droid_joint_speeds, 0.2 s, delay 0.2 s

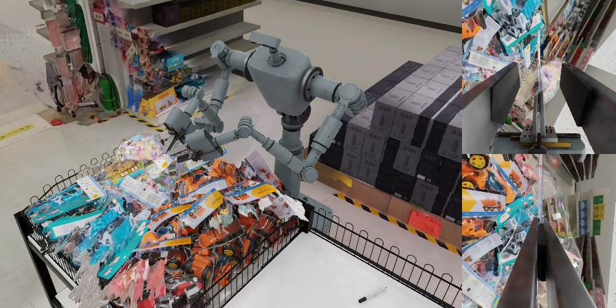R joints 166 -106 -97 -95 -7 83 -78, 670 -98 503, 85 18 -49, 51 -14 85, 0. L joints -161 -94 131 -97 -31 64 -109, 673 -20 517, 51 -73 -44, 51 -15 84, 46. Camera 1531 1061 1458, -61 -56 -56, -67 74 0

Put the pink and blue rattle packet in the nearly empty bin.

[0.00, 0.00, 0.00, 0.00, 0.00, 0.00, 0.00, 1.00, -0.01, -0.07, 0.01, 0.19, 0.01, -0.13, 0.06, 0.54]
